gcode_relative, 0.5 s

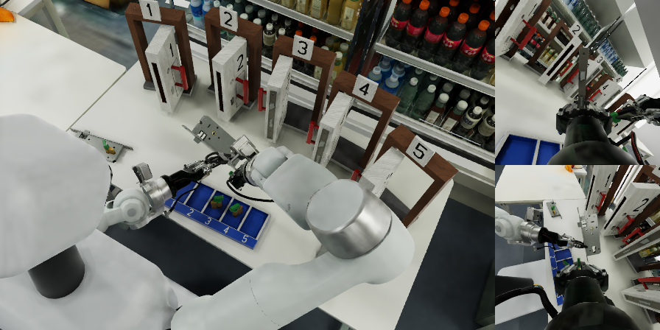R 450 -31 175, 20 50 -84, 97 -23 9, 9. L 508 45 125, 91 -41 -10, -24 -70 67, 20. Camera -13 -343 1179, 44 25 -86, 50 -87 0

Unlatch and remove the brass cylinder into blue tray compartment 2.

T1 G91 G1 X-22.6 Y59.0 Z-15.5 A-4.6 B4.7 C-5.4 S0.0
T2 G91 G1 X28.0 Y52.0 Z0.0 A12.5 B-1.3 C3.3 S0.0
